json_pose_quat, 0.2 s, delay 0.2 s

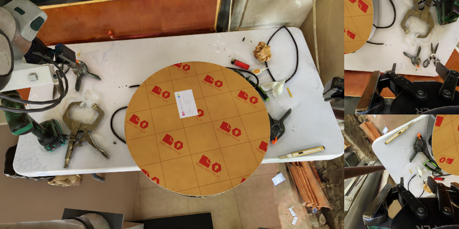R 380 -346 269, 30 -6 -95, 25 97 2, 58. L 438 400 266, 30 3 -95, -23 97 -4, 88. Camera 93 21 763, 41 8 -91, 9 -100 -5
{"right": {"position": [0.380, -0.346, 0.269], "rotation": [0.153, 0.125, 0.980, -0.012], "gripper": 0.058}, "left": {"position": [0.438, 0.400, 0.266], "rotation": [0.151, -0.119, 0.981, -0.002], "gripper": 0.088}}

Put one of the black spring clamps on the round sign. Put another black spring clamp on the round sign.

{"right": {"position": [0.400, -0.340, 0.216], "rotation": [0.115, 0.193, 0.974, -0.007], "gripper": 0.049}, "left": {"position": [0.481, 0.422, 0.218], "rotation": [0.116, -0.168, 0.979, -0.002]}}
